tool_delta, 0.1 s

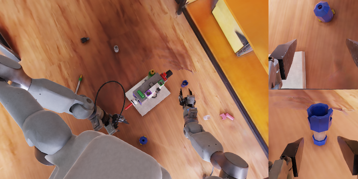R 314 1379 298, 0 49 87, 100 -1 1, 48. L -58 1233 63, 58 78 -24, -74 39 -54, 66. Camera 1427, 0 98 21, 100 0 0

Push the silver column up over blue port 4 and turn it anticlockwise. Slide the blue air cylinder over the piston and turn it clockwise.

R498499499500499500501 L505506531499505485499
